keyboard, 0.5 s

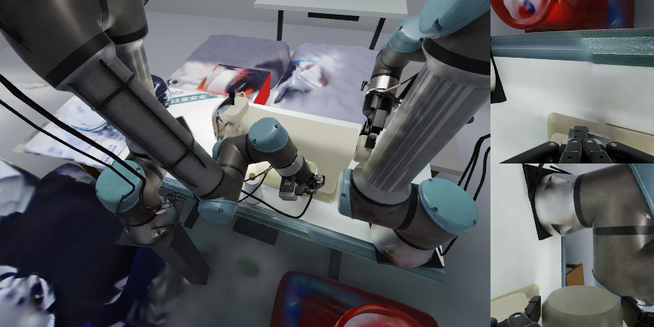R 317 499 430, -33 53 -78, -19 -85 -49, 87. L 171 606 369, 47 88 7, -85 42 32, 0. Camera 664, -4 78 62, 100 5 0

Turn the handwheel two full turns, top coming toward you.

R> a1 L> x1
